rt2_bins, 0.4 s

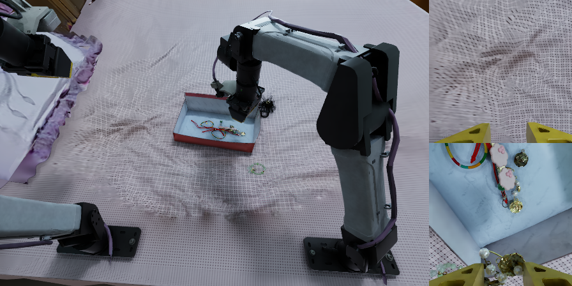R 353 -59 114, 2 -1 -100, 83 -56 2, 24. L 278 361 310, 49 2 -87, 1 -100 -2, 22. Camera -69 -5 548, 59 6 -81, 6 -100 -3

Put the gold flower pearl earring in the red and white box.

0 139 132 105 120 133 159 255 128 128 128 128 128 128 193
